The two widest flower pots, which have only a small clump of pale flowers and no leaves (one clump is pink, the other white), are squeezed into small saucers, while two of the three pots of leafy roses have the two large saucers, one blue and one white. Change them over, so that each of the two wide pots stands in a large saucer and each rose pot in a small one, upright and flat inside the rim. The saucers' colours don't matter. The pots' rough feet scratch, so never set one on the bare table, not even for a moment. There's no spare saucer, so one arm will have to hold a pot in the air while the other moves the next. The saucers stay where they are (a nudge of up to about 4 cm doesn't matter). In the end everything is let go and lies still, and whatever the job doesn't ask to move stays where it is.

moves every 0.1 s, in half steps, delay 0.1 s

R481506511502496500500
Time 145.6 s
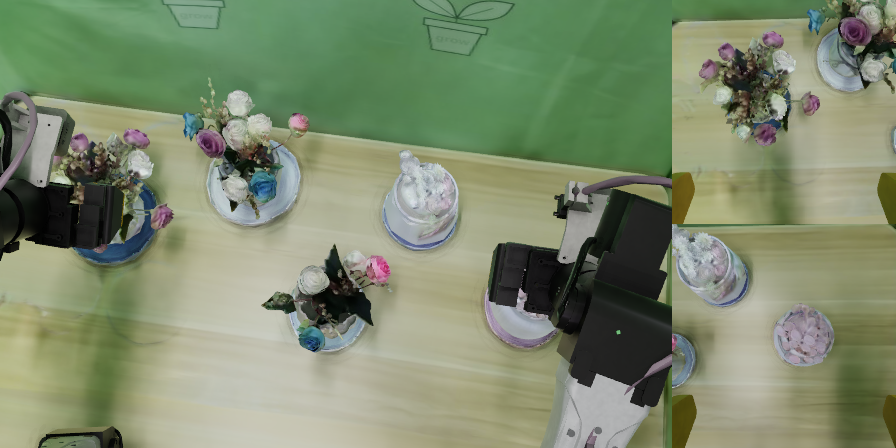C570 R559696311506589545599501485094 L426692330510587549599497485094

R463512521502490498500
R442514532504486497500
R435512537506486499500
R448510530506492499500
R448512530506492499500
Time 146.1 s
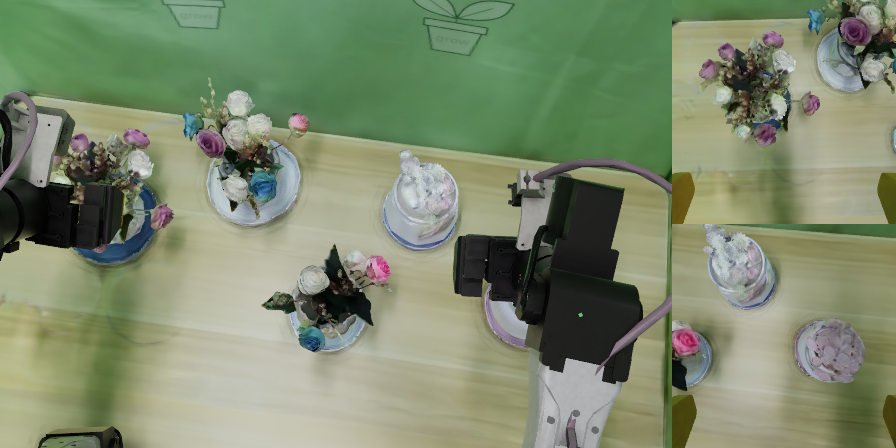C570 R548699316500588547600502497094 L426692330510587549599497485094

R444514534506492497500
R435514537506488499500
R433518542504488499500
R433520542504488499500
R433520542504488499500
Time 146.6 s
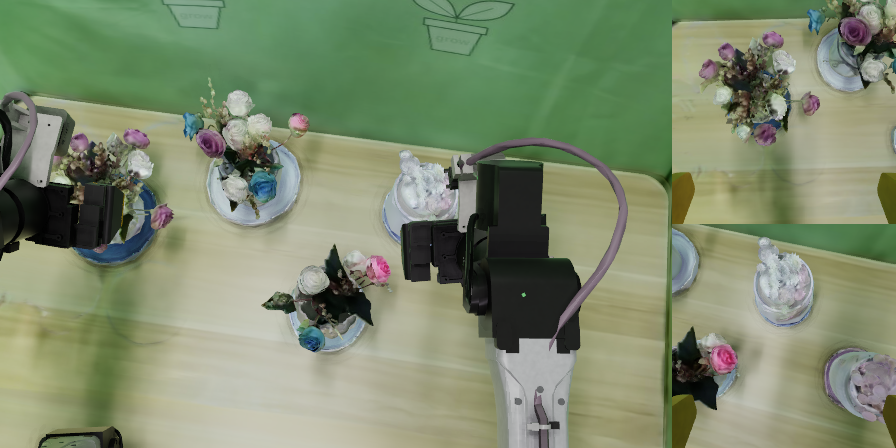C570 R534703324494586550599502510094 L426692330510587549599497485094

R433520542504488499500
R431518542506488499500
R431520542504488499500
R431520542504488499500
R431518544504486499500
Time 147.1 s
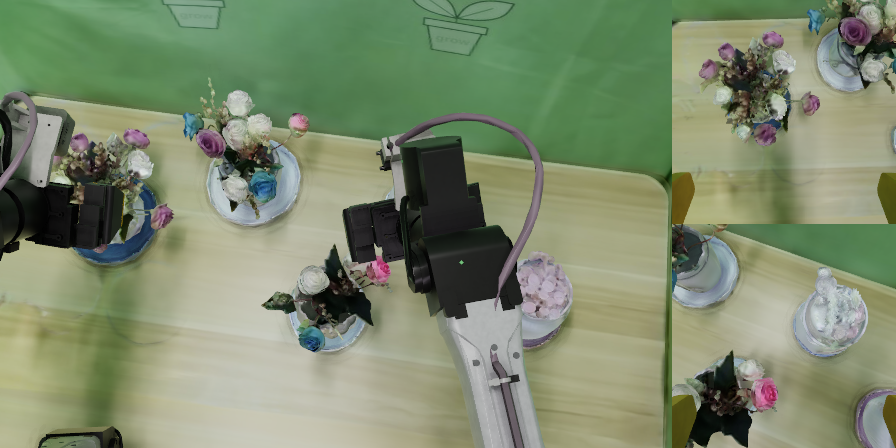C570 R518707333486585551597502523094 L426692330510587549599497485094

R429512544506486499500
R428506546510486501500
R426496551512484502500
R427490553514484502500
R425490553512484502500
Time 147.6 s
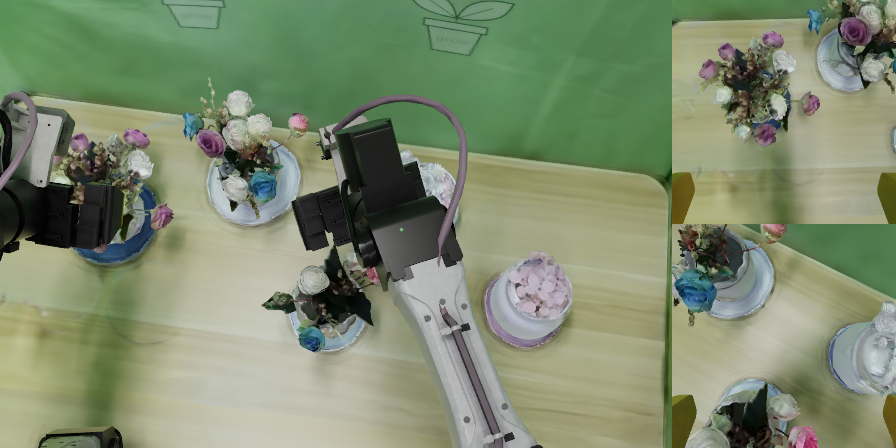C570 R502714340480585549594502535094 L426692330510587549599497485094

R421494554512482502500
R421494554513480504500
R420498552513478504500
R426496547513480504500
R431494542511482505500
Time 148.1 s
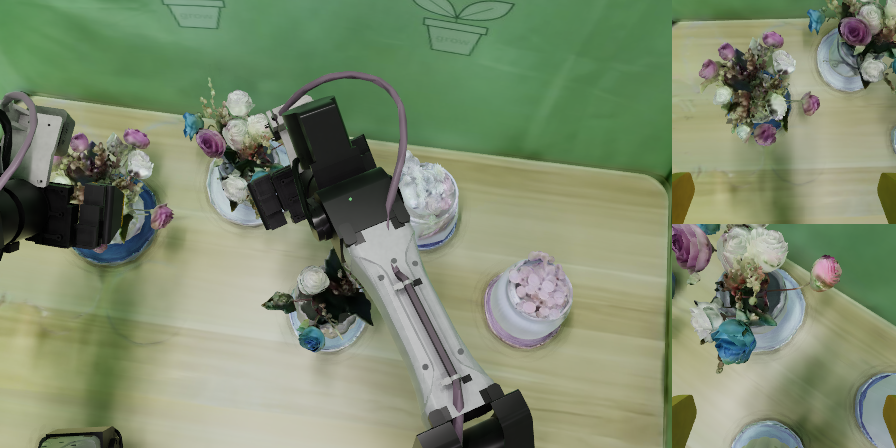C570 R488719349474583549589501545094 L426692330510587549599497485094

R440490537511484505500
R457482528511488505500
R465484523511490505500
R467484523511490505500
R467486523509492505500
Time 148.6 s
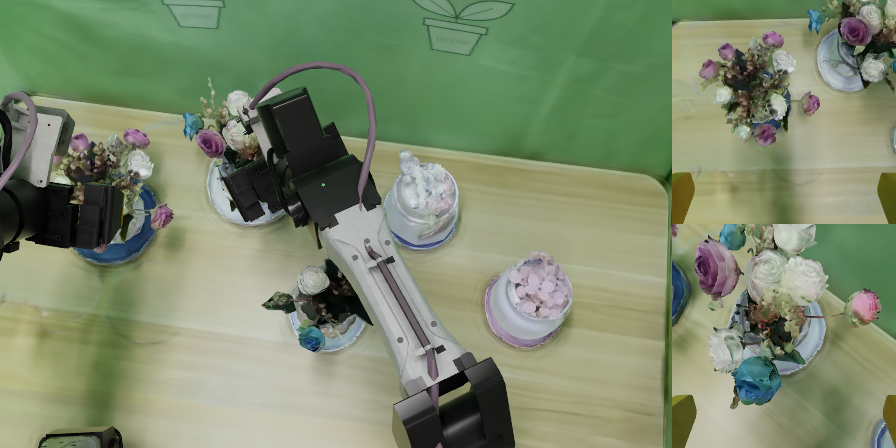C570 R480722354470582549586501551094 L426692330510587549599497485094

R469490521507492505500
R471488520509492505500
R471484520509492505500
R471484520509494505500
R471486520509494505500
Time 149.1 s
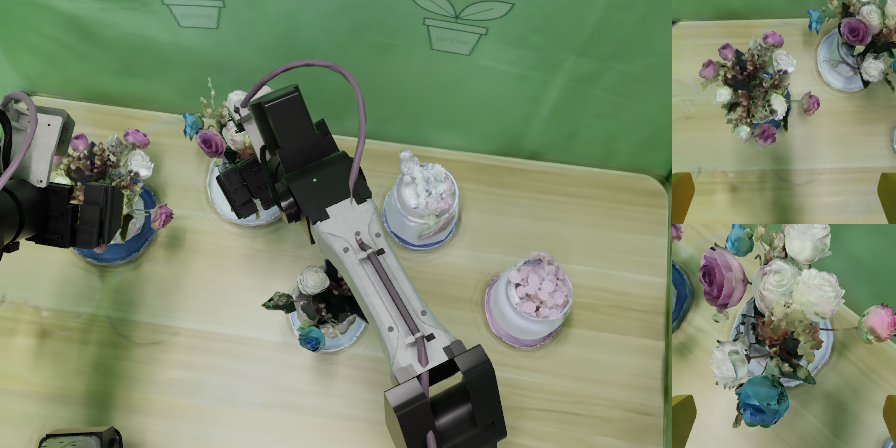C570 R477725356468582548584501554094 L426692330510587549599497485094

R476482517508494503500
R480478513506496503500
R484474512508496503500
R485476510506496503500
R485478510506496503500
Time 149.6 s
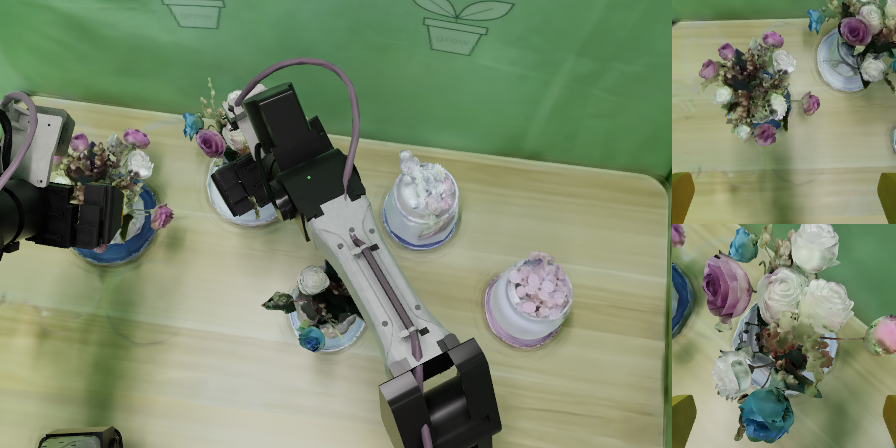C570 R476726357467581549584501554094 L426692330510587549599497485094

R485478510506496503500
R489484506505496503500
R492492503
R496498503
R498498502
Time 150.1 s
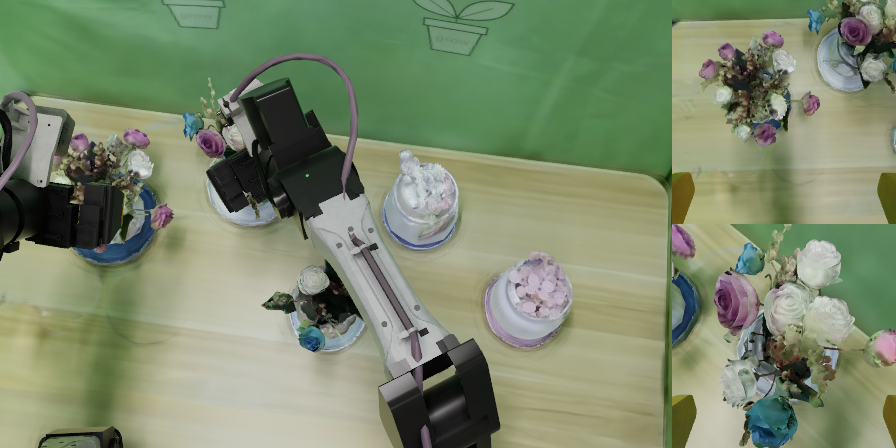C570 R474723358466580550583501556094 L426692330510587549599497485094

R498498502
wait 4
R488518514 L500500500500500502500
R477538525 L500500500501500506500
R470562534
R471574536
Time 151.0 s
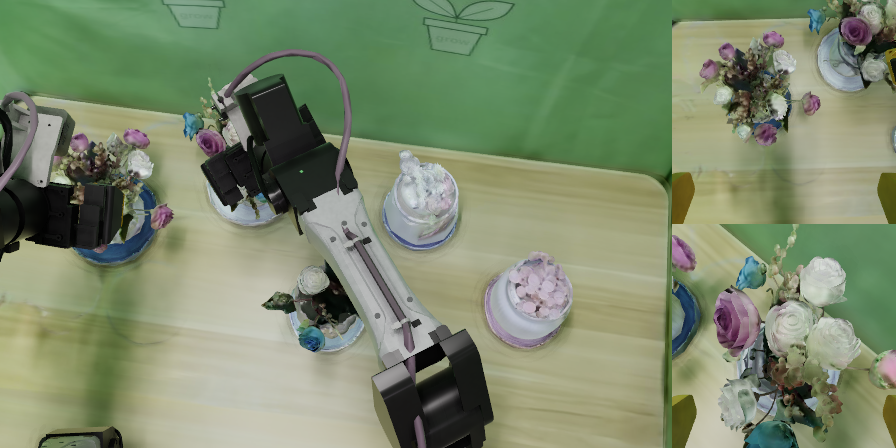C570 R471726361464578551582501557094 L426692330509587549599498485094

R480558529
R487540524
R489526522
R492512517
R497510506
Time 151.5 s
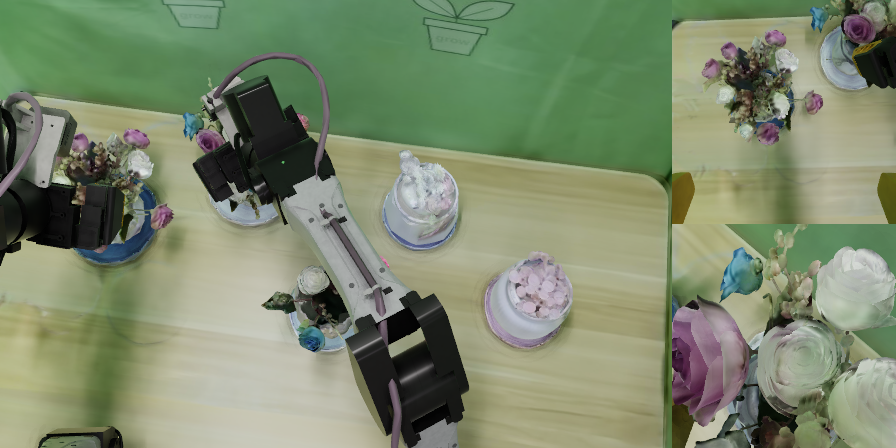C570 R466737367464579549582501558094 L426693330508587548599499485094

R500504502
hold
hold
hold
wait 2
R502500502500504500460
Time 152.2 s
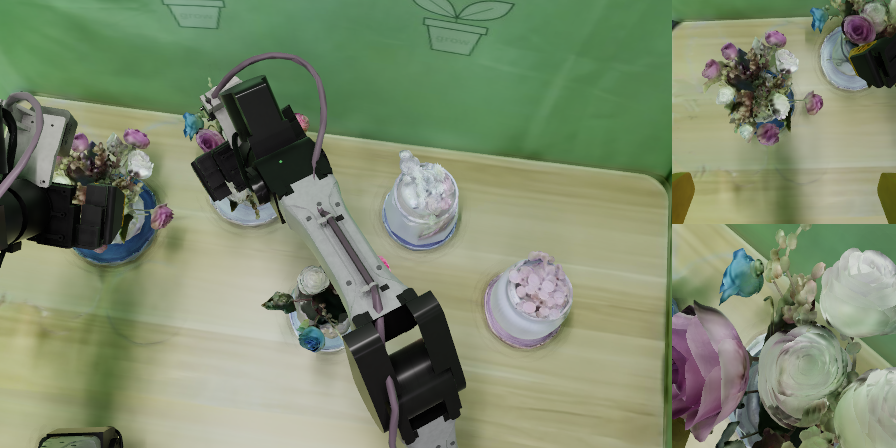C570 R466738367464579549582501557094 L426693330508587549599500485094

R502500502500502498460
R502500502500502498460
R502500500500500500460
R502500498500500500460
R502502498500500500460
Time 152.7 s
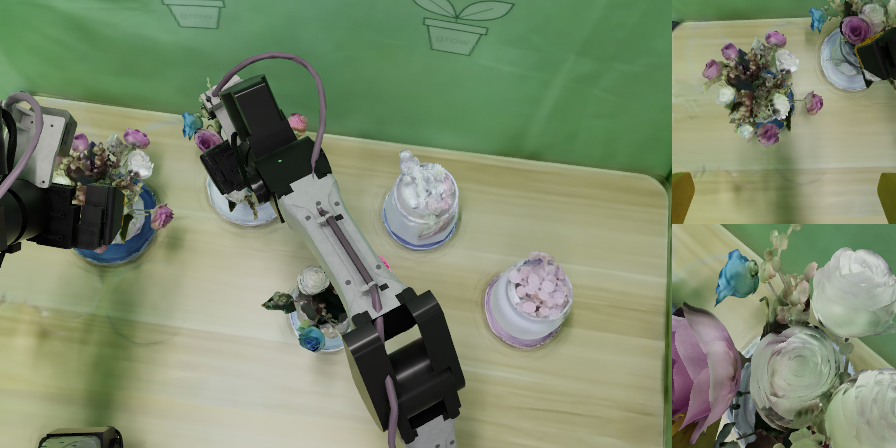C570 R466738368465579550583501556067 L426692330508587549599500485094

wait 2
R499486504504500501490
R495470511506500503490
R494448515511500505490
R491426519515500506490
R492410515513500506490
R493404511511500507490
R497410505509500505490
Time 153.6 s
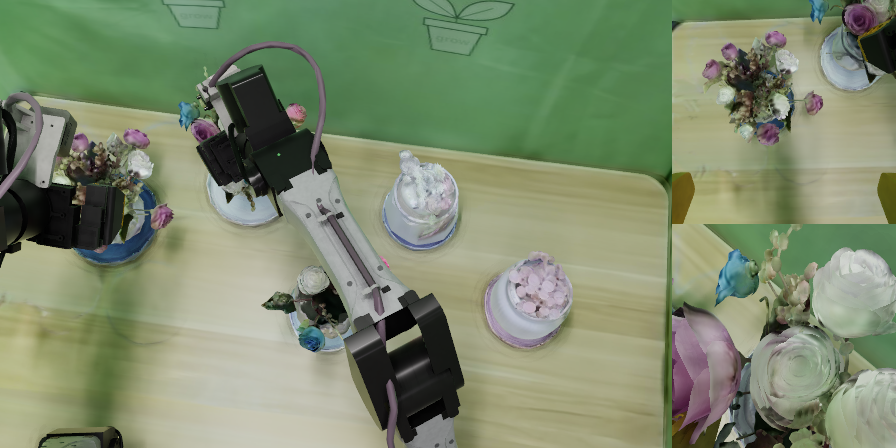C570 R466731369464578552583501556067 L426692330508587549599500485094

R498416500505500503490
R507424495502500502490
R515424492502502502490
R534424485502504502490
R552422481502508502490
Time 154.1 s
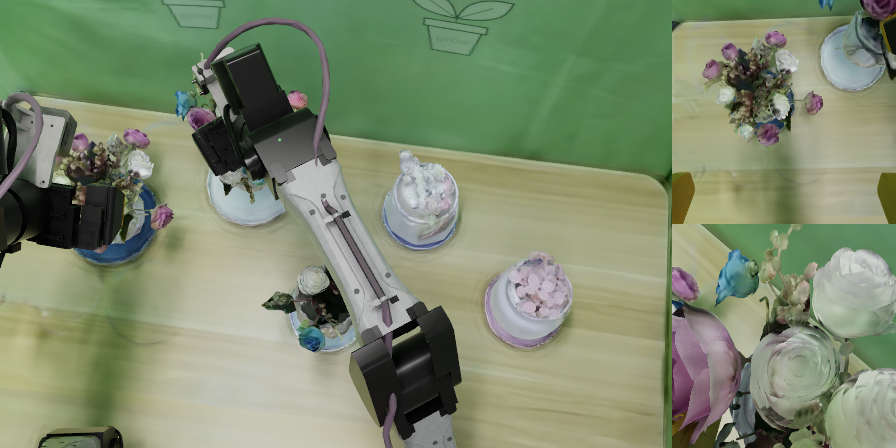C570 R467720367466580549583501556067 L426692330508587549599500485094

R554424480504508501490
R565402477511512505490 L514506502500504500482
R575378471517512508490 L527510506500506500482
R583368458518514510490 L537516505500508500492
R568392464513510508490 L525512503
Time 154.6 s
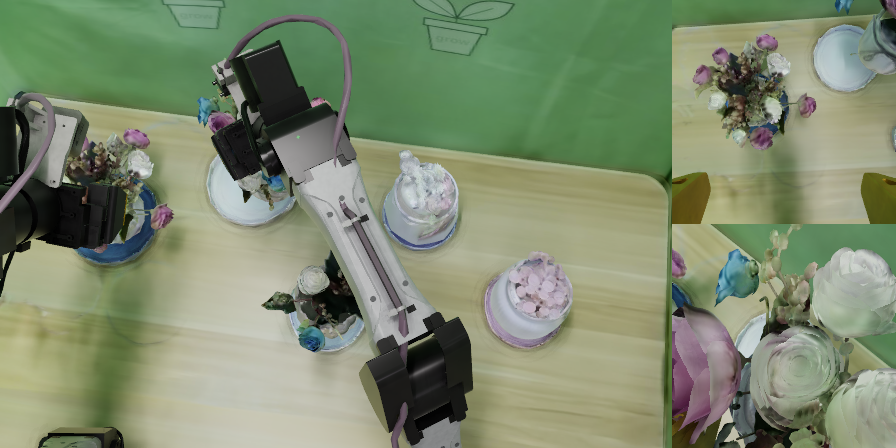C570 R476716362470583547585501552067 L430693331510586549598500481077

R565418461509512507490 L531516504500506500500
R568440454506512503490 L544516508500508500500
R579442445505514503490 L556522508500512500500
R567436456506512503490 L539518507498506500500
R568430454511512505490 L544524508498508500500
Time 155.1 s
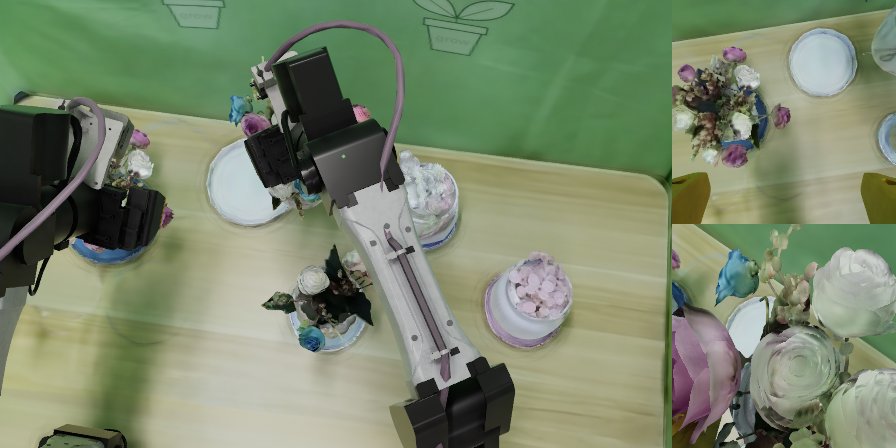C570 R487706356473582550589501546067 L440696332515586549596499472077

R570438450509512505490 L557528514498510502500
R579442441506514503490 L571536516496514503500
R564446453508512503490 L550530513496510503500
R562450449508512503490 L548532513494508503500
R567456442506514503490 L557532516496512503500
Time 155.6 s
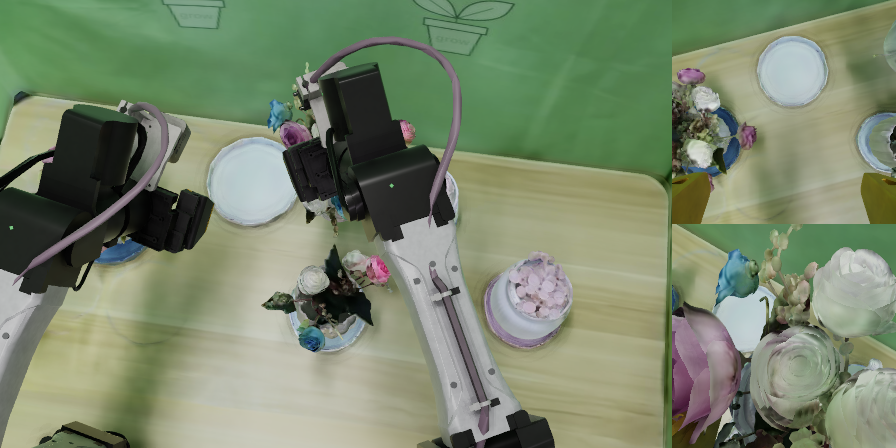C570 R499700348476581553592501540067 L452700334520585549593499462077

R578458435506516503490 L573538518496516503500
R563460447506514503490 L552536513494510503500
R561460445508514503490 L552536513496510503500
R562468441506514503490 L559534516498512502500
R573472431504516501490 L573540518497516505500
